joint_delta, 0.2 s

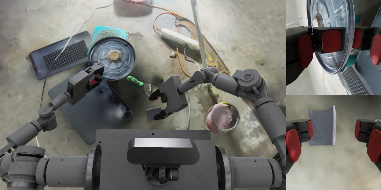R joints -24 98 -36 -36 135 42 -79, 374 -26 38, -10 42 -90, 97 22 0, 106. L joints -79 -49 128 -93 42 0 21, 583 284 153, 71 -49 -51, -39 33 -86, 0. Camera 3 46 1489, 30 0 -95, 1 -100 0

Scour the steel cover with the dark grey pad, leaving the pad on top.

R484501506518502502481500
